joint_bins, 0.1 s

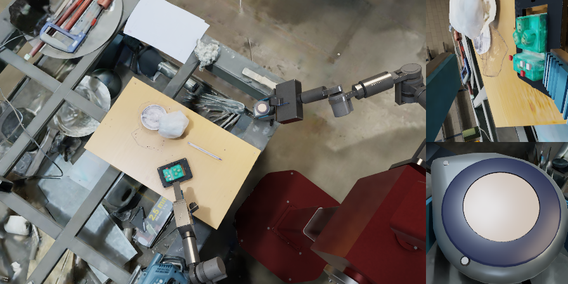R joints 131 -57 17 94 28 -41 -149, 466 -207 9, 55 43 -71, 61 -79 0, 67. L joints -86 -76 109 -111 -34 38 113, 518 234 87, 73 -56 -39, -31 24 -92, 52. Camera 355 246 1346, 13 -17 -98, -79 -61 0

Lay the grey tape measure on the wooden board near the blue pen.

134 132 121 132 128 129 137 88 128 128 128 128 128 128 128 183
